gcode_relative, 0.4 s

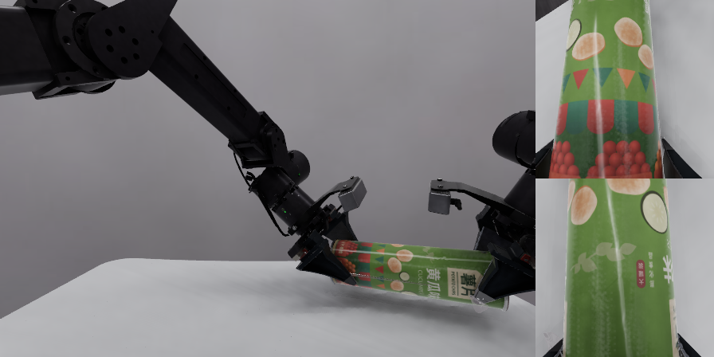R 334 -259 51, 34 35 -87, 87 -46 15, 69. L 407 -125 47, -20 -71 -68, -85 47 -24, 69. Camera -18 -7 190, 100 2 -3, 2 -100 -1

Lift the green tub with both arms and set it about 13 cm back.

T1 G91 G1 X1.5 Y0.3 Z45.9 A0.5 B0.1 C-0.2 S62.3
T2 G91 G1 X1.4 Y-1.1 Z46.2 A0.0 B-0.2 C0.0 S61.8
